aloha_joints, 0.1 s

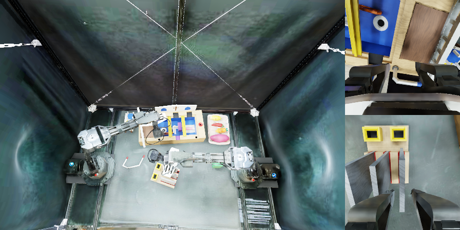R joints -1 25 -23 0 89 18, -2 4 161, 1 -2 -100, 95 -30 2, 24. L joints 31 14 -1 18 75 97, 284 134 147, 27 11 -96, -34 94 1, 46. Camera -198 29 1249, 43 -2 -90, 2 -100 3
[0.543, 0.237, -0.015, 0.308, 1.307, 1.685, 0.70, -0.016, 0.432, -0.409, 0.008, 1.549, 0.309, 0.37]

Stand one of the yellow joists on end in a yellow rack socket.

[0.543, 0.237, -0.015, 0.308, 1.307, 1.685, 0.70, -0.012, 0.357, -0.405, 0.007, 1.605, 0.306, 0.38]
